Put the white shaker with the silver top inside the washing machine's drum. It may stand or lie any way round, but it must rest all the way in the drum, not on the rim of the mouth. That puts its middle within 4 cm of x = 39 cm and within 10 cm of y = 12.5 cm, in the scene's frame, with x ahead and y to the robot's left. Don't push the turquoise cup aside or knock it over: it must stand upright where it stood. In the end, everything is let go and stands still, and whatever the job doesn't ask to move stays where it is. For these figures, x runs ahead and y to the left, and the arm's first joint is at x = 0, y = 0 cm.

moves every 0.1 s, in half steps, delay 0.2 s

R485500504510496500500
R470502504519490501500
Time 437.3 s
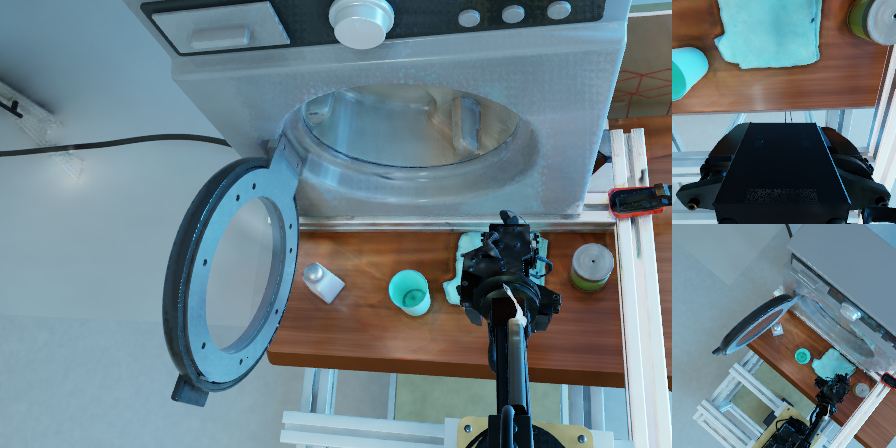C564 R499676291495599485401497517050

R459502506526482501500
R454504507529480501500
R451504507530478502500
R452504503528476502500
R453504504527474504500
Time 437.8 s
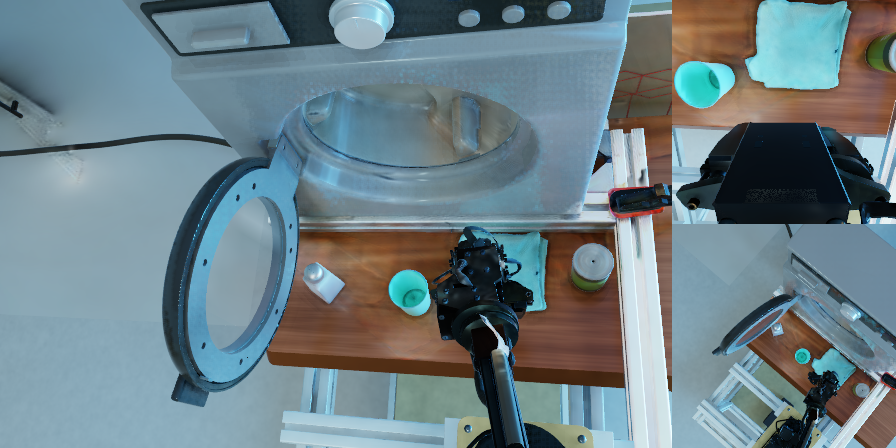C564 R490675295495599510400495504050

R455506505527474504500
R456508503525474503500
R456508503523472502500
R456508503525472503500
R456510503525470503500
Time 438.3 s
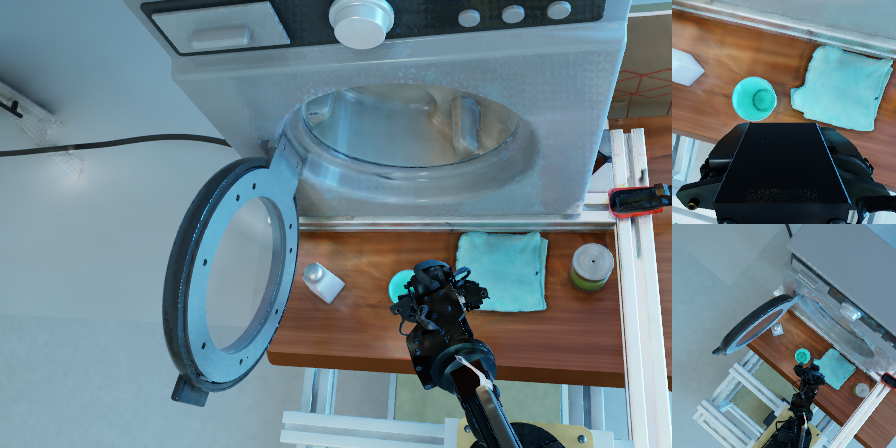C564 R479676298487593534402493482050

R460512501522470503500
R459514503520470502500
R462518502519470501500
R460520501516470502500
R462522502516468502500
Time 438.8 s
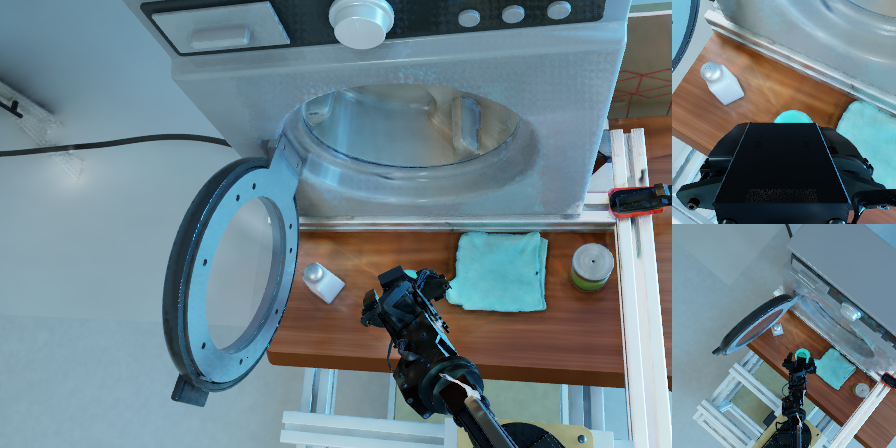C564 R467675301471580552410495457050

R462522502518468503500
R463524501514468505500
R466526500512468504500
R482524497504480501500
R490522498502484501500
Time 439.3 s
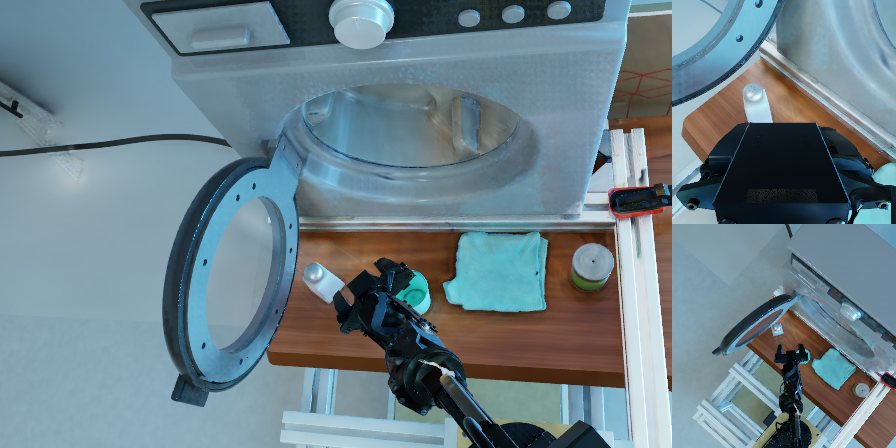C564 R456677304450566556425498434050

R484516501502484504500
R488518504500488503500
R490518503502490501500
R497514500500494500500
R498514503500494500500
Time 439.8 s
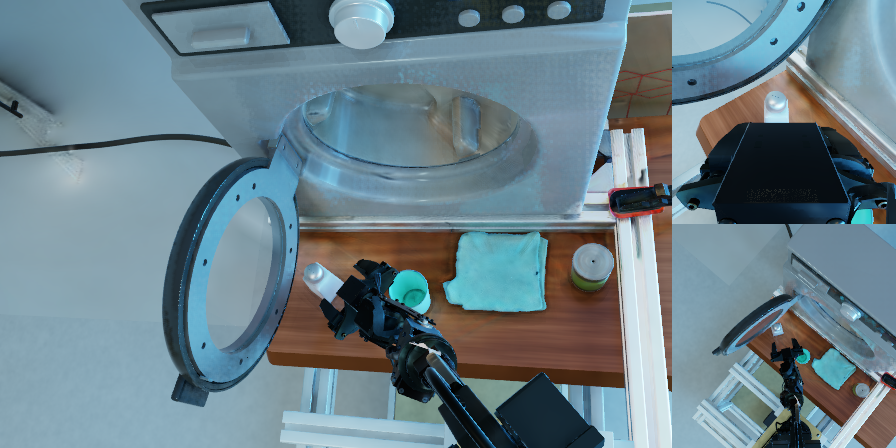C564 R452679303439561551434498425050

R495512504502490501500
R492514504500490503500
R491512506502492504500
R498514503
R503512502
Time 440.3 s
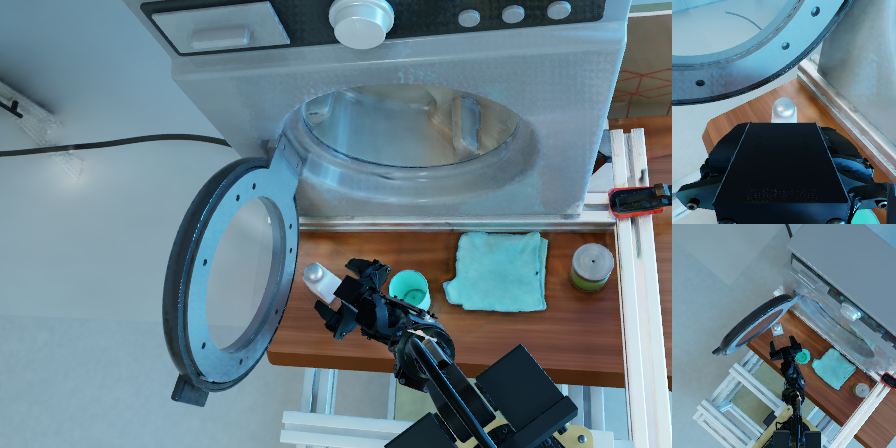C564 R449680304432556548441497420050

R504510501
R503510500
R504510501
R504510501
R503506500
hold
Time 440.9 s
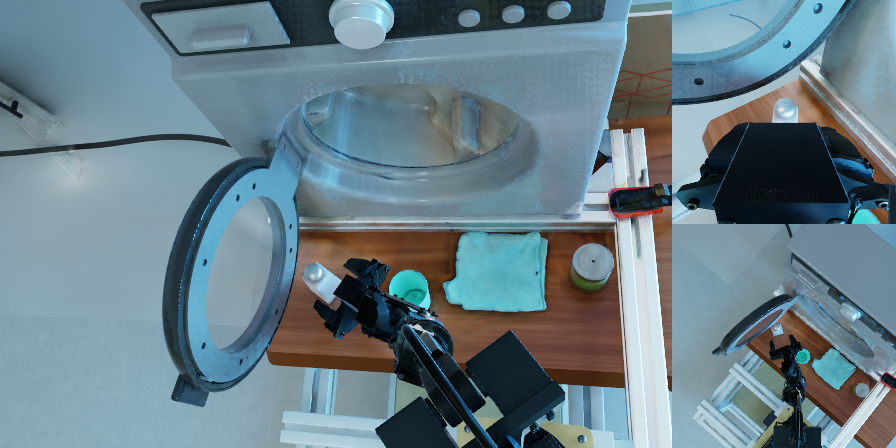C564 R449681304432557547441497419050

hold
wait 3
R484520513498498499500
R472538522
R471542521
R474532513
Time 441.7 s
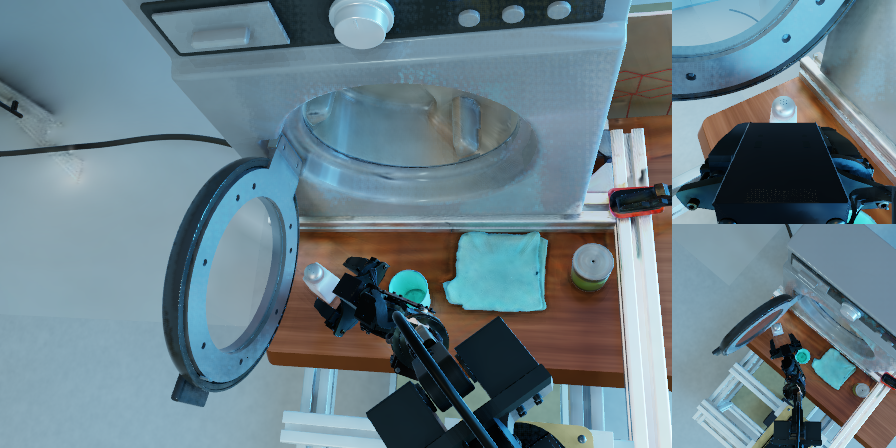C564 R448685307433558547442498419050

R474524509
R478518507
R482516505
R485512504
R489508502
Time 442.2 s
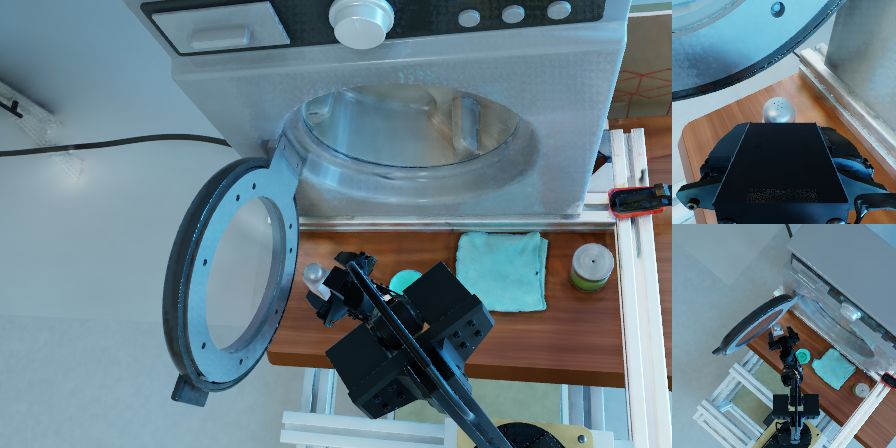C564 R443691310433559546442498419050

R489504502
R489506502
R487508501
R486510502
R490506500
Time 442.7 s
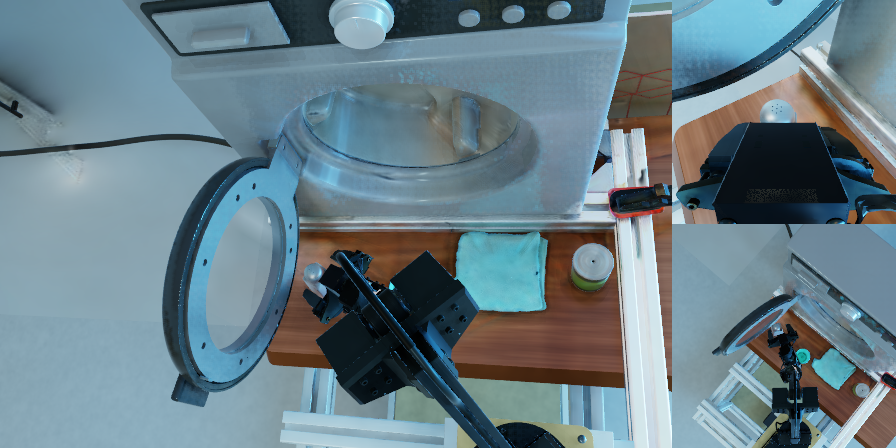C564 R441693312433559546442498419050

R491500499499498502460
R494498498499498502460
R497498498500500500463
R497498498500500500471
R495498497499498502471
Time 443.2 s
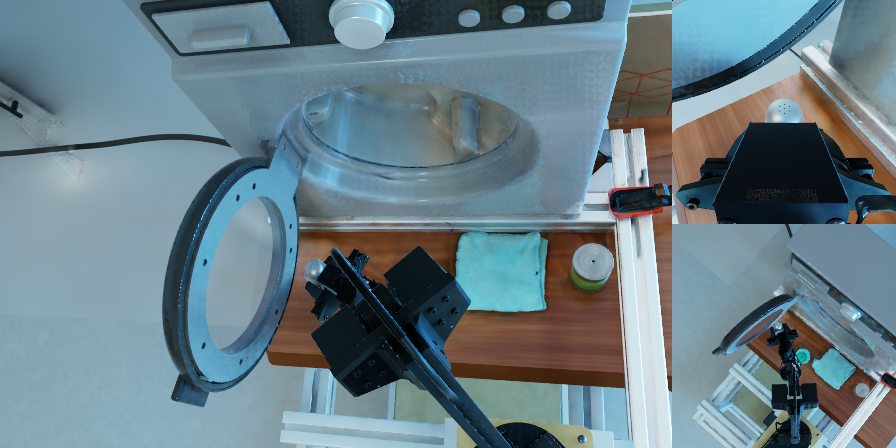C564 R441694312433558546442498419030

R497498498500500503471
hold
hold
hold
hold
R520474497502508497490
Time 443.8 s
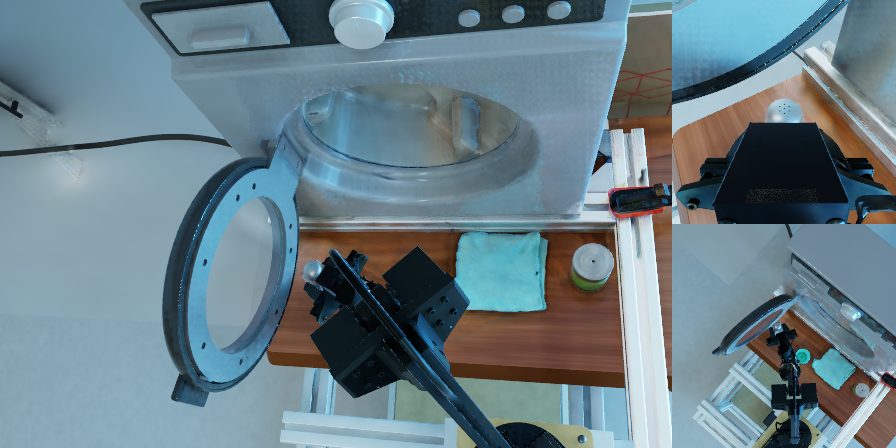C564 R440694312433558546442498418030

R540448492502518494490
R556420493505526496490
R563408498507532500490
R563410505507536505490
R561414511505536506490
R561426518503536507490
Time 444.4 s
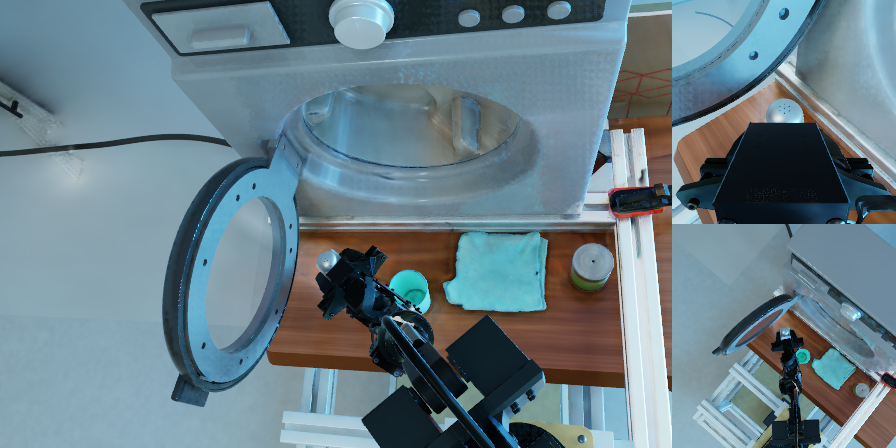C564 R451677311445558561426500433030

R557430523503536510490
R559442527500538510490
R563450532499538509490
R558462546499534504490
R554478555500530500490
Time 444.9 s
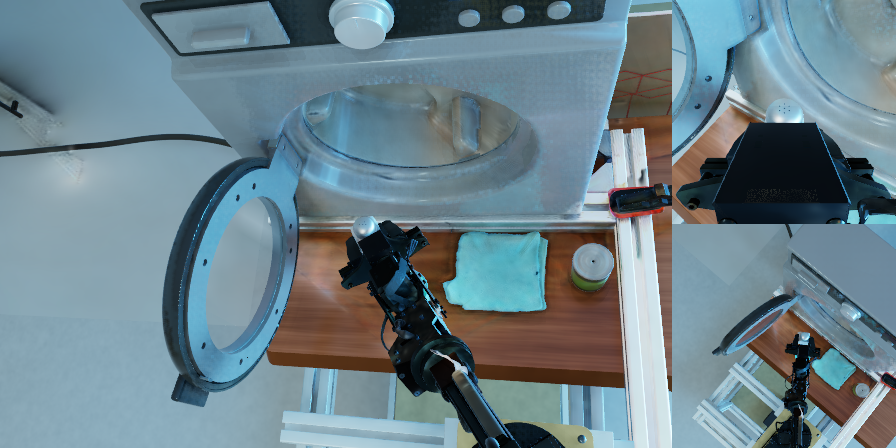C564 R466664315464557574409493460030

R546488549498524499490
R532500555497518498490
R523504568498512496490
R520504573499512494490
R518510571499510494490
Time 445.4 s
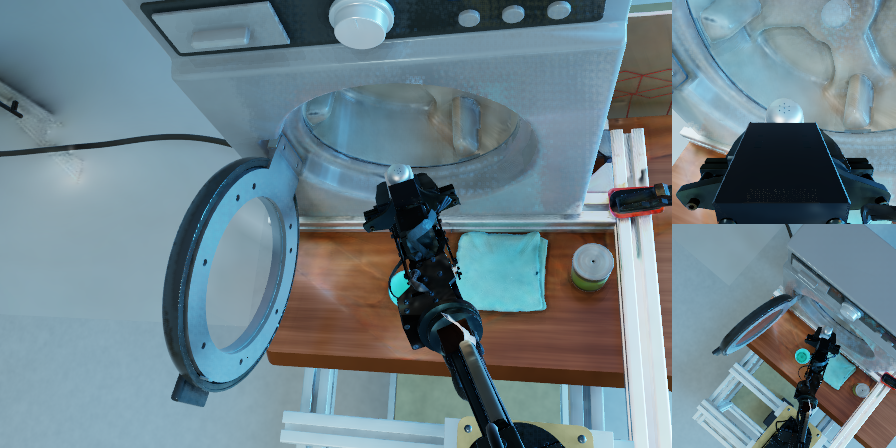C564 R475660329477556580403494477030

R513512565501506496490
R510514556
R508512545500504497490
R508506527
R508514516
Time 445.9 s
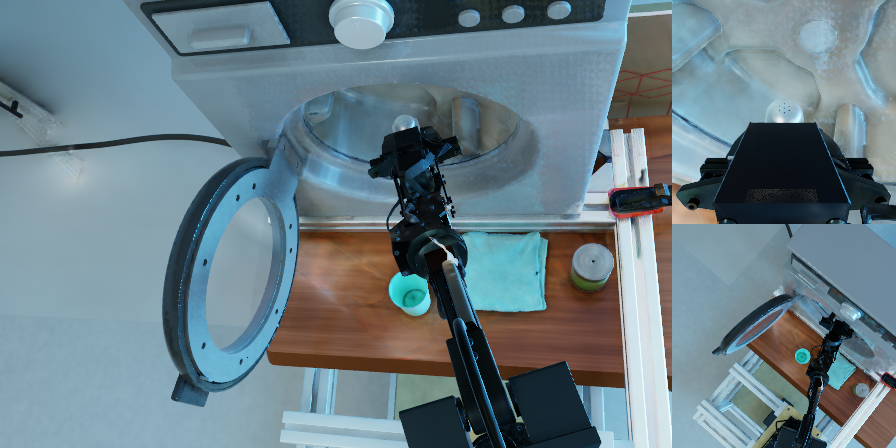C564 R476662344482558580402496481030

R509518511
R508520510
R506518509
R507514507500504500490
R509512509
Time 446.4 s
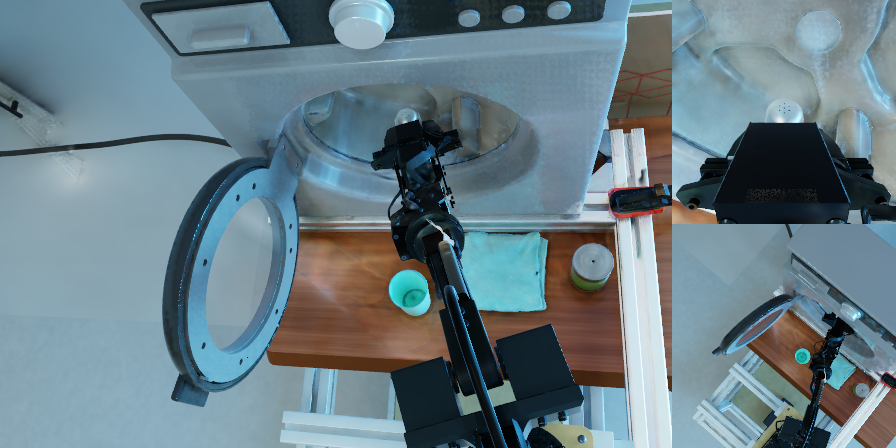C564 R476666346483558580402497481030

R508512510
R506512509
R507512505
R506510502
R507510500
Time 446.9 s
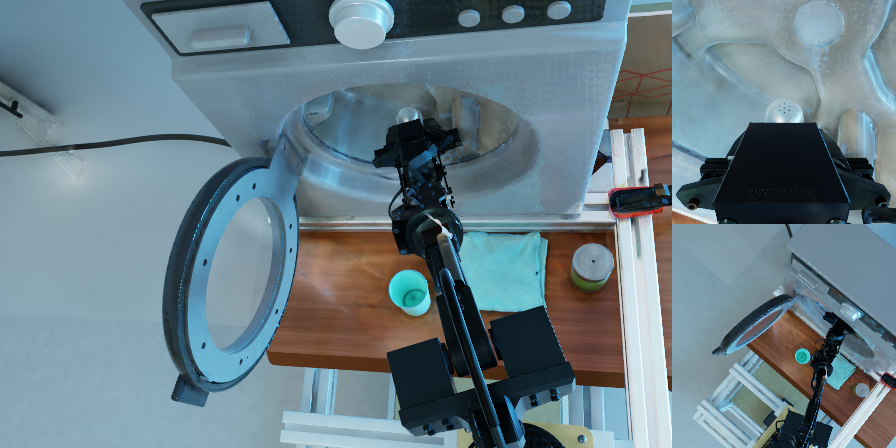C564 R476667348484556581402497482030

R506510499
R507510500
R507508500
R507508500
R504506498
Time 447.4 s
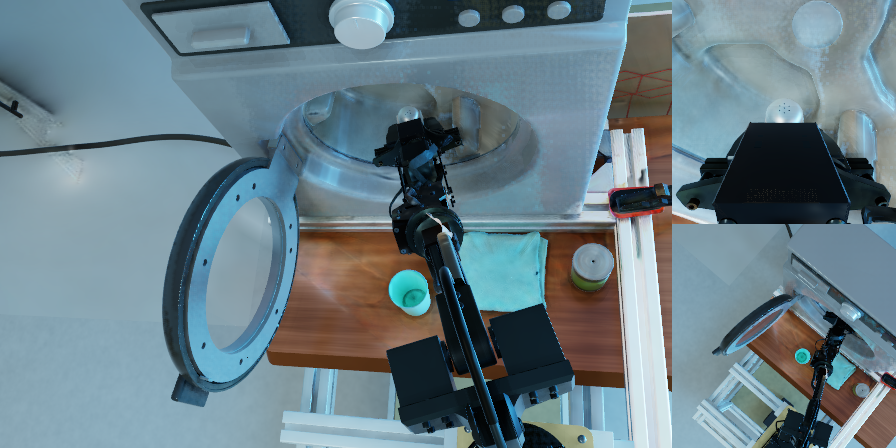C564 R477667348484556581402497483030

R503506500
R503504500
hold
hold
hold
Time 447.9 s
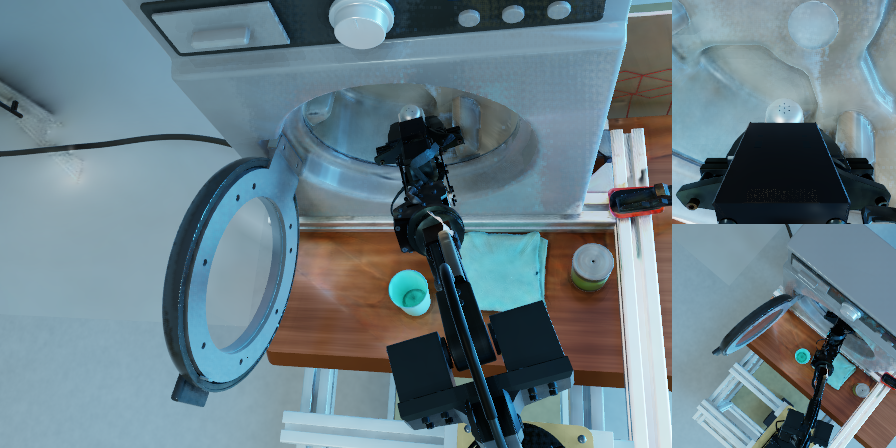C564 R477668349484555582402497483030

R500500500500500497522
R500500500500500497522
R500500500500500500518
R500496500
hold
R499496502
R499496502
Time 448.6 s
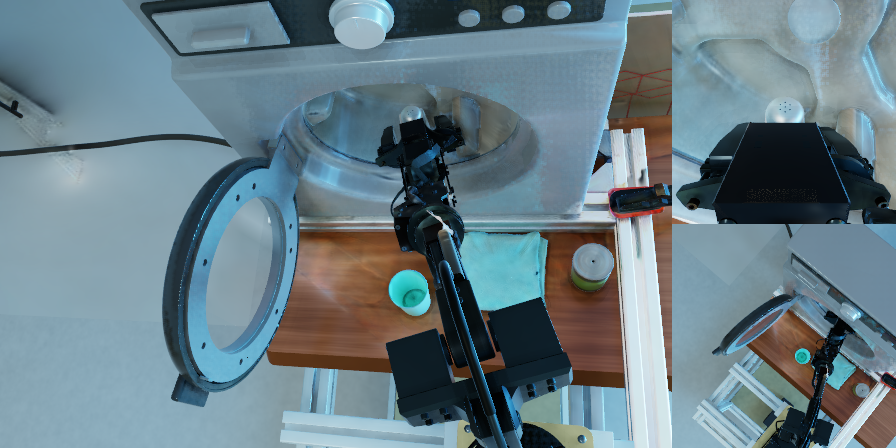C564 R477669348485556581401497483049

R503474478
R507454456
R509428435
R510414424
R510412424
R510418426
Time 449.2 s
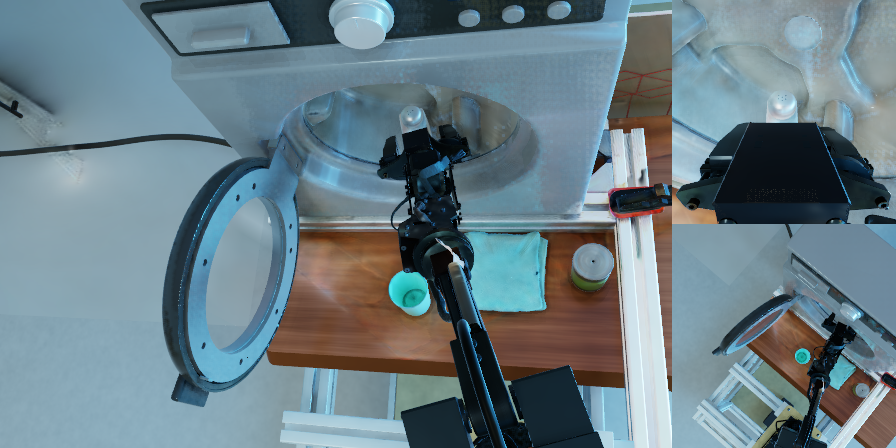C564 R479658337484557580402497482049

R506448457
R494478484
R497498498
R497502498
R497504498
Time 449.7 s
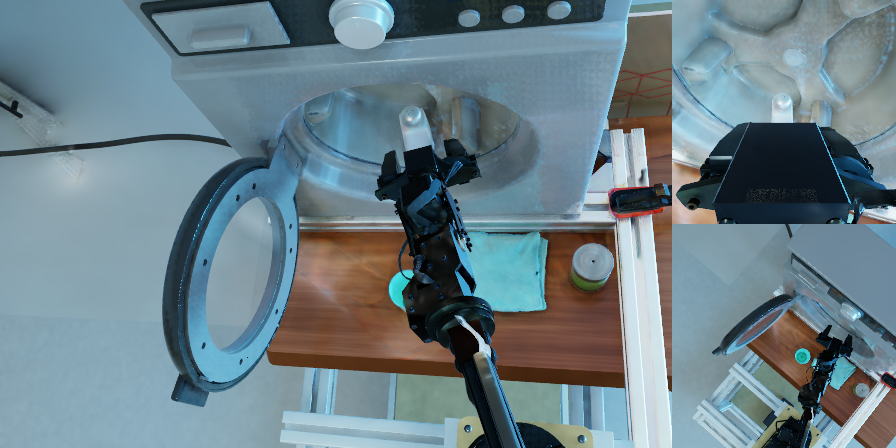C564 R481647328485555582401497484049

R498502496
R498502496
hold
hold
hold
hold
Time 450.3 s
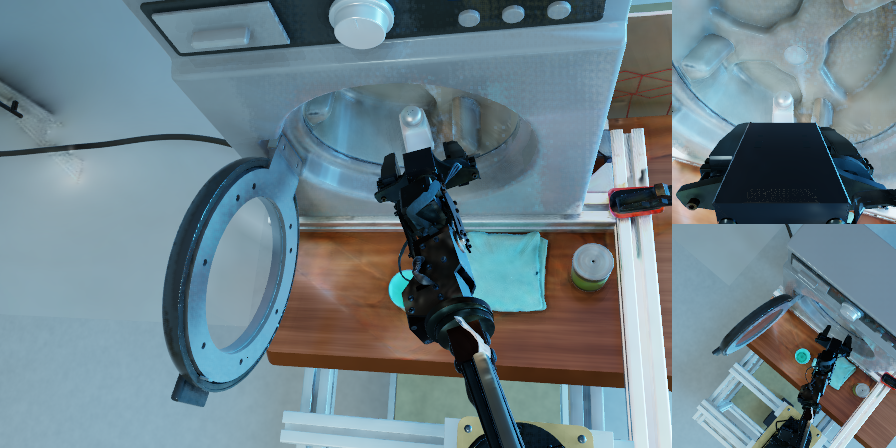C564 R481647328485556582401497484049

hold
hold
hold
hold
hold
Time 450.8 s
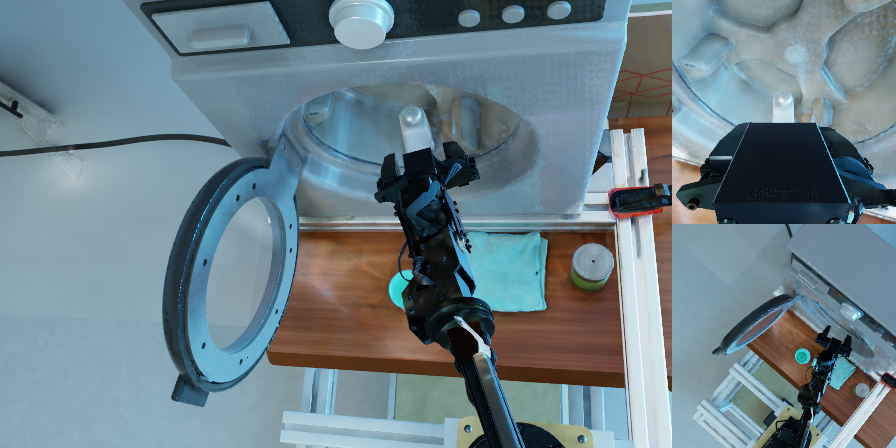C564 R481648328485556581401497484049

hold
hold
hold
hold
hold
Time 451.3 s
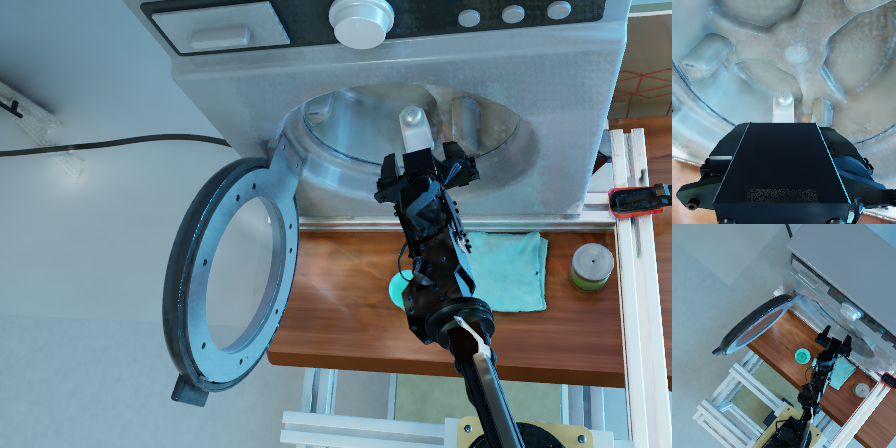C564 R481648328485556581401497484049

done
